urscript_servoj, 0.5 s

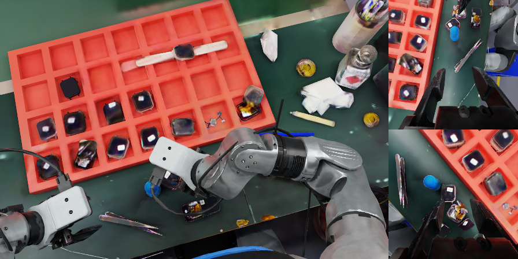R joints -50 -28 51 -17 98 67 -54, 228 8 51, 32 34 -89, 77 -64 3, 46. L joints 8 73 6 -25 -19 24 -71, 188 182 85, 9 -57 -82, -98 -18 2, 48. Camera 102 14 716, 29 -8 -96, -26 -97 0
servoj([-0.8742, -0.4950, 0.8856, -0.2944, 1.7145, 1.1726, -0.9486]) # right
rq_move(114) # right
servoj([0.1382, 1.2764, 0.1024, -0.4441, -0.3276, 0.4149, -1.2325]) # left
rq_move(107) # left

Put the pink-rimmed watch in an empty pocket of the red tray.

servoj([-0.8230, -0.4396, 0.8662, -0.3085, 1.7476, 1.1839, -1.0315]) # right
rq_move(110) # right
